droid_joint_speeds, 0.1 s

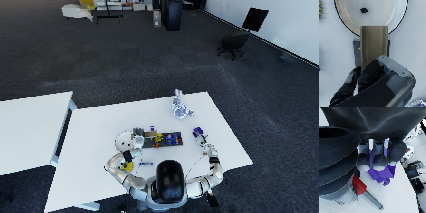R joints -28 -64 27 29 -98 -26 -16, 368 -338 10, 38 -56 -74, -69 -70 18, 21, tips 7 -79 134, 6 -113 132, 13 -77 86, 27 -80 86, 39 -82 70. L joints -62 63 -59 -27 32 60 -49, 356 156 144, 18 -5 -98, 98 4 18, 42, tips 6 66 136, 2 121 135, 10 78 86, 25 81 82, 38 84 71. Camera -129 50 1011, 66 -4 -75, -4 -100 2

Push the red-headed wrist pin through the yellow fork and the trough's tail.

[0.00, 0.00, 0.00, 0.02, -0.01, 0.00, -0.03, 0.80, 0.000, 0.000, 0.000, 0.000, 0.000, 0.000, 0.000, 0.000, 0.000, 0.000, 0.000, 0.000, 0.000, 0.000, 0.000, 0.00, 0.00, 0.00, 0.00, 0.00, 0.00, 0.00, 1.00, 0.000, 0.000, 0.000, 0.000, 0.000, 0.000, 0.000, 0.000, 0.000, 0.000, 0.000, 0.000, 0.000, 0.000, 0.000]
